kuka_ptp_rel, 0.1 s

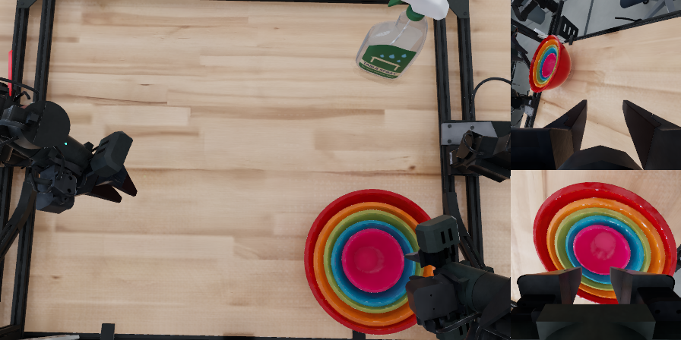R joints 67 90 77 -79 24 50, -214 -295 176, 19 36 -91, -92 -25 -30, 35. L joints -11 55 48 -35 16 69, -105 180 223, -42 -63 -65, -20 76 -62, 36. Camera -193 -28 929, 18 0 -98, 2 -100 1

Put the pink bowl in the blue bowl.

END
